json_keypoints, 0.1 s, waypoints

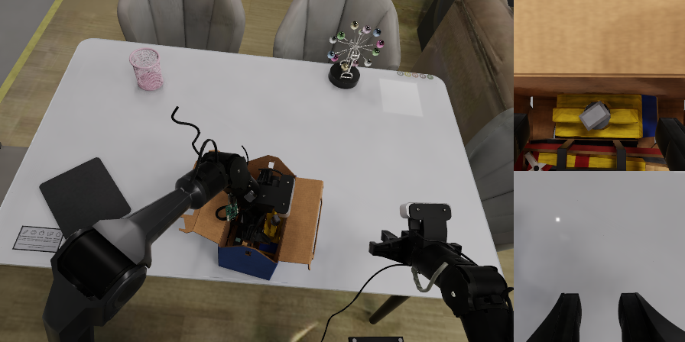R 249 -277 190, 61 3 -79, 5 -100 0, 24. L 311 -36 105, -1 -49 -87, -97 22 -11, 89. Camera 6 47 814, 51 -6 -86, 3 -100 9
{"right": {"points": [175.7, -280.9, 285.0, 248.3, -255.0, 190.4, 250.5, -299.2, 190.3]}, "left": {"points": [312.5, 22.5, 210.3, 258.1, -23.9, 99.6, 363.6, -47.9, 111.3]}}

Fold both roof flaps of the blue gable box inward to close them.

{"right": {"points": [182.8, -274.1, 271.9, 249.4, -246.9, 174.9, 254.2, -274.7, 174.4]}, "left": {"points": [307.4, 46.5, 257.4, 255.9, -14.6, 152.4, 364.5, -26.5, 163.5]}}
